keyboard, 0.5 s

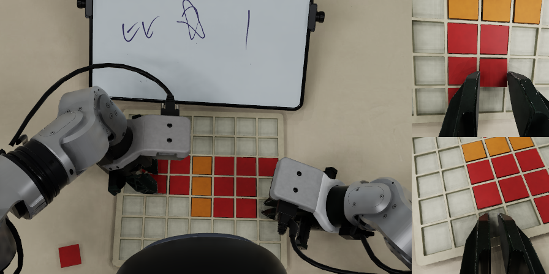R 98 850 261, -69 70 19, 26 -1 97, 8. L -55 842 297, 38 92 -12, 1 -14 -99, 24. Camera 864, 2 92 39, 100 -2 0

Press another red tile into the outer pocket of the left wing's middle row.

R> x1 L> d2 x12
